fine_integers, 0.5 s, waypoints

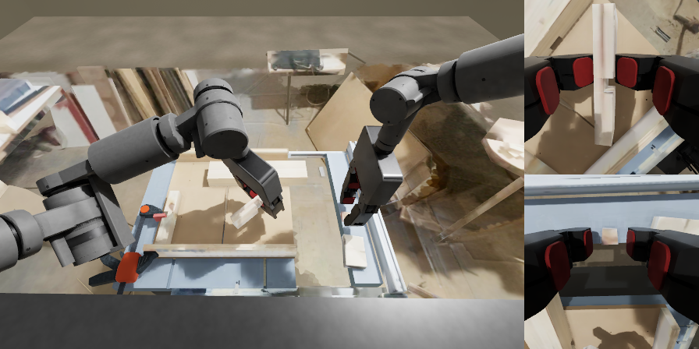R 546 -271 43, 0 0 -100, -100 3 0, 63. L 553 -1 75, 17 -18 -97, -75 -66 -1, 3. Base. Camera 137 0 740, 62 1 -78, 1 -100 0
54586,-27118,4276,-21899,22483,29,6275,55301,-74,7512,27512,-12551,3607,276,0,0,0

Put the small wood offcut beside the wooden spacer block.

54643,-27101,1753,-21899,22483,29,5307,54837,-1200,5020,27395,-12736,3603,0,-1,1,0
